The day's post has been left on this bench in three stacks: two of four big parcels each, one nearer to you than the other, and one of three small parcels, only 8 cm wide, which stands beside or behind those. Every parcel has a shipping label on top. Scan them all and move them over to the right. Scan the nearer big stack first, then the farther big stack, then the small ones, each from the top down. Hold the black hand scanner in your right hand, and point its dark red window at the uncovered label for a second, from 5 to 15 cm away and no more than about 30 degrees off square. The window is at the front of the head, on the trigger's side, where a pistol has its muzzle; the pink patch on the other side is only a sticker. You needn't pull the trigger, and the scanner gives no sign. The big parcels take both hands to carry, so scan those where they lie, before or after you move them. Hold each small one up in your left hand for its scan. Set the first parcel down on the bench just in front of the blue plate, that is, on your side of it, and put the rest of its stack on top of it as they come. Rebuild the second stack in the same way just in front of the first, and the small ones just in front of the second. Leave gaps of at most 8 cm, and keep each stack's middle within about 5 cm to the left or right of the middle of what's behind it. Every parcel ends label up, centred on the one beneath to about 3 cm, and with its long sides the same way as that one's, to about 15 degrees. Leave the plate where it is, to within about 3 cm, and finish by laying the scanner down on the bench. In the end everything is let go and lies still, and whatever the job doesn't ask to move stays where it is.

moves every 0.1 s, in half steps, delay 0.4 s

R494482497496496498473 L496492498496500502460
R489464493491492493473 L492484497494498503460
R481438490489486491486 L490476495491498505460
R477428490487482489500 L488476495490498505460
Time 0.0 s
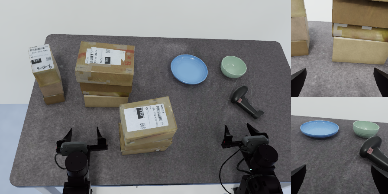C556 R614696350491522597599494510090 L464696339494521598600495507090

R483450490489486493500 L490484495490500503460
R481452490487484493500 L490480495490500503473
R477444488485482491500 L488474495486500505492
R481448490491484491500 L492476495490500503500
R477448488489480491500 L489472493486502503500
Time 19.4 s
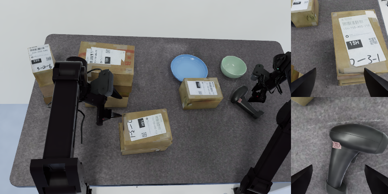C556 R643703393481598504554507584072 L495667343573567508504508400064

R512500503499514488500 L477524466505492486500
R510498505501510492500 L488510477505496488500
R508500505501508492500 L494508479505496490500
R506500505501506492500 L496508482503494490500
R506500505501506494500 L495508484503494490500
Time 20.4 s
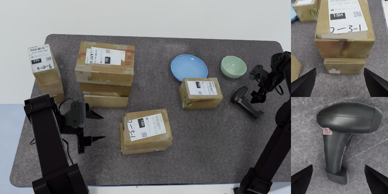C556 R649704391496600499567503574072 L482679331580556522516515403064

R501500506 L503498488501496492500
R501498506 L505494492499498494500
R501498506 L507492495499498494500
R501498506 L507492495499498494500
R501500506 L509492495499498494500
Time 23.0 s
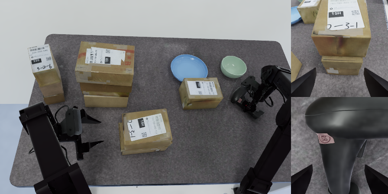C556 R648720388500600500574500568072 L481681328582551527521517404064

R500512498
R500508500
R498506498
R498506498
R498506498
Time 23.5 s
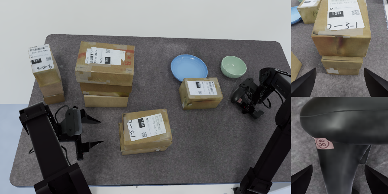C556 R648724388500600500574500568072 L481681328582551527521517404064

R498504498
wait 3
R500502500500500500460
R500500500500500500460
R500500500500500500460
R500500500500500500460
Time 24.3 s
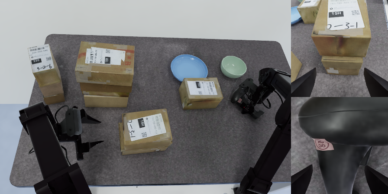C556 R648724387500600499574500568072 L481681328582551527521517404064

R500500500500500500460
R500500500500500500460
R500474500
R500448500
R488416503506506505490
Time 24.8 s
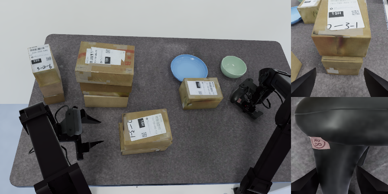C556 R648724388500600500574500568048 L481681328582551527521517404064

R474396504513514509490
R454408502519522516490
R444428501522528520490
R442444503524530522490
R443450507526530524490
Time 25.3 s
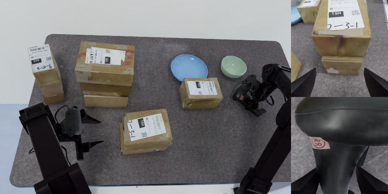C556 R647715388499600501575501566048 L481681328582551527521517404064

R445452511526530524490
R445454511526530526490
R445456511526530528490
R447456513525528530490
R447456513525526530490
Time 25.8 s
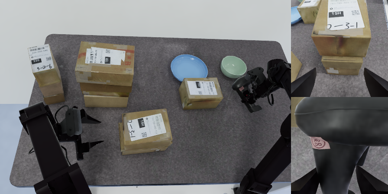C556 R634701386485597517587505548048 L481681328582551527521517404064

R447456513525524532490
R447456513525522534490
R446454515525522534490
R446454515523520536490
R448452515523518538490
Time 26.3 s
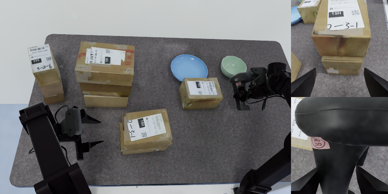C556 R623695385472590534593518531048 L481681328582551527521517404064

R449452513523516540490
R449450511523514540490
R449450511521510540490
R451448514521508540490
R451448512518504542490
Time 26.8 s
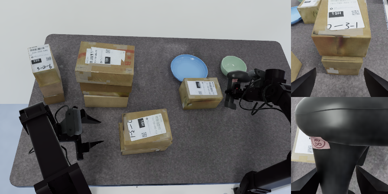C556 R609689384454572552588544517048 L481681328582551527521517404064

R451446510518502544490
R453446508516500542490
R455446506517498540490
R459446506515496537490
R461446505513494537490
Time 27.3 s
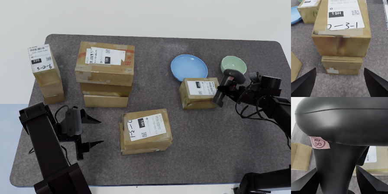C556 R597684384439551560570570513048 L481681328582551527521517404064

R461450505513490535490
R464452503511490533490
R466452501511488531490
R468452499511488531490
R470454499509486529490
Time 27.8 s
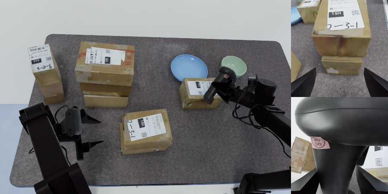C556 R586679384425527560544588515048 L481681328582551527521517404064

R470454497510484527490
R472454496508484525490
R472454496508484525490
R474456496506482523490
R476454496508482523490
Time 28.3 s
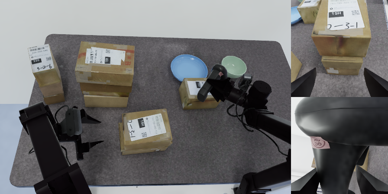C556 R578674383414508551519597517048 L481681328582551527521517404064

R486460497511490515490
R496468498511498507490
R502474502512502501490
R502478504512504501490
R502480504512504501490
